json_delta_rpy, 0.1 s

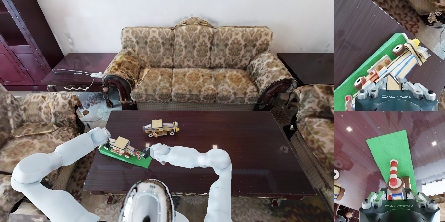R 584 182 141, 40 60 -70, -84 55 0, 33. L 601 403 234, 44 11 -89, 76 48 44, 25. Camera -81 -59 1262, 70 4 -71, 3 -100 -3

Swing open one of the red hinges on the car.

{"right": {"grip": 0.34}, "left": {"position": {"x": -7.0, "y": -3.3, "z": -8.7}, "rotation": {"roll": -5.4, "pitch": -2.4, "yaw": 4.8}}}
